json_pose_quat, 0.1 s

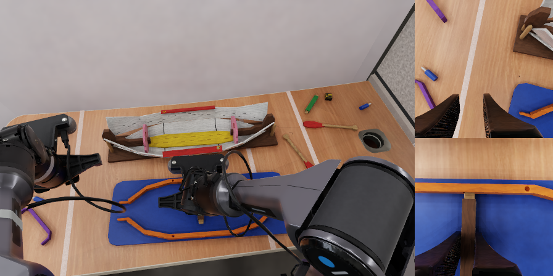R 221 -8 19, 33 -2 -94, -7 -100 0, 14. L 263 259 122, 32 13 -94, 23 -97 -5, 25. Camera -31 6 646, 56 -7 -83, -12 -99 0
{"right": {"position": [0.221, -0.008, 0.019], "rotation": [0.004, 0.985, -0.035, 0.168], "gripper": 0.014}, "left": {"position": [0.263, 0.259, 0.122], "rotation": [0.045, -0.979, -0.112, -0.168], "gripper": 0.025}}

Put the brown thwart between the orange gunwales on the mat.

{"right": {"position": [0.221, -0.008, 0.017], "rotation": [0.005, 0.985, -0.035, 0.167], "gripper": 0.035}}
